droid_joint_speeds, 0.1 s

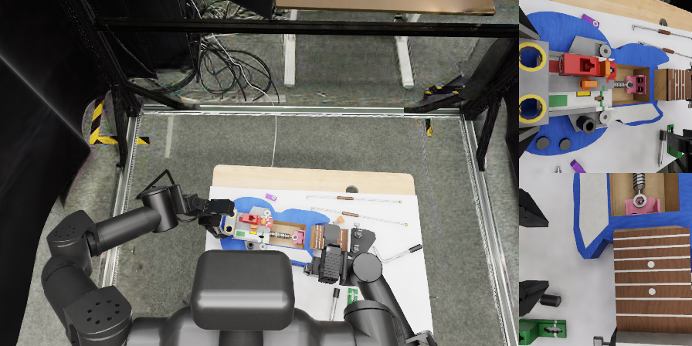R joints 20 -34 11 -113 -110 59 -80, 188 -228 114, -5 1 -100, -16 -99 -1, 61. L joints -46 44 -88 -91 20 15 -37, 349 69 124, -7 -60 -79, -99 11 0, 88. Camera 59 -16 1364, 36 -1 -93, 3 -100 2

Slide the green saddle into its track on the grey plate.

[0.48, -0.47, -0.36, 0.13, -0.02, 0.20, 0.62, 0.42, 0.00, 0.00, 0.00, 0.00, 0.00, 0.00, 0.00, 0.56]
